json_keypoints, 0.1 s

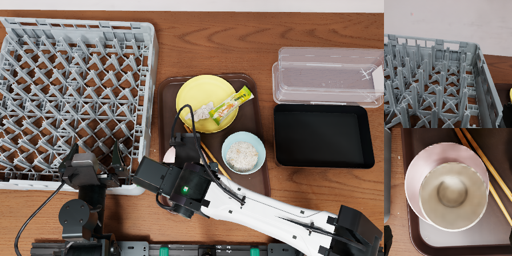R 193 55 144, 38 2 -92, 1 -100 -2, 90. L 240 262 186, 99 5 -10, 6 -100 6, 90. Camera 44 39 902, 32 1 -95, 1 -100 0
{"right": {"points": [147.3, 52.5, 255.2, 192.4, 110.1, 145.3, 193.3, -0.1, 143.2]}, "left": {"points": [121.2, 255.3, 197.6, 243.8, 206.8, 189.5, 237.2, 316.6, 182.5]}}

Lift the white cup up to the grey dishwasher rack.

{"right": {"points": [165.3, 45.5, 207.8, 207.8, 97.1, 93.9, 208.5, -13.0, 97.5]}}
